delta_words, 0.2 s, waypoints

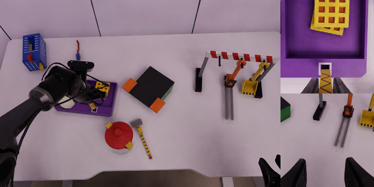R 290 590 105, -14 50 85, 99 3 14, 33. L -192 727 345, 4 97 25, 99 -1 -13, 12. Camera 850, -3 90 44, 100 3 0

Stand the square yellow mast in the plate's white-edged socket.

R right 0 open 1 L down 7 away 1 tipaway 0 close 12
